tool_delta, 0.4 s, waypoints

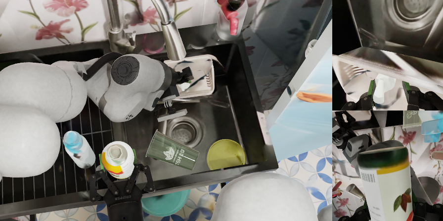R -109 877 244, -17 -1 99, -99 0 -17, 68. L 43 1099 531, 40 86 33, -86 47 -18, 51. Camera 1226, 0 93 37, 100 0 0

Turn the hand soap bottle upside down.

R500500500500500500461 L501498500500500500499
